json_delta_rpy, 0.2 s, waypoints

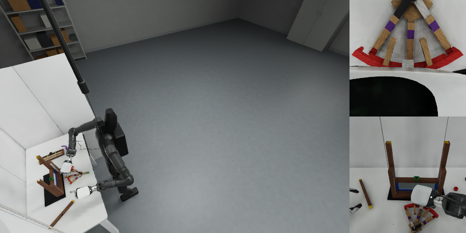R 462 -20 53, 13 -5 -99, 31 95 -1, 17, tips -58 134 172, -53 173 165, -41 122 106, -58 127 97, -85 124 93. L 404 264 171, 65 -61 -44, 69 25 68, 46, tips -5 119 188, -5 185 181, 5 124 115, 24 130 113, 45 130 116. Camera -29 1224 1692, -37 -59 -72, -84 53 0

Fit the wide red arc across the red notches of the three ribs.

{"right": {"position": {"x": 1.4, "y": 5.3, "z": -0.3}, "rotation": {"roll": 0.6, "pitch": 0.2, "yaw": -0.8}, "grip": 0.00, "thumb": {"thumb_x": 0.0, "thumb_y": -0.1, "thumb_z": 0.0}}, "left": {"position": {"x": 0.1, "y": 0.1, "z": 0.1}, "rotation": {"roll": -0.1, "pitch": 0.0, "yaw": 0.0}, "grip": 0.53, "thumb": {"thumb_x": 0.0, "thumb_y": 0.7, "thumb_z": -0.1}, "index": {"index_x": 0.0, "index_y": -0.6, "index_z": 0.0}}}
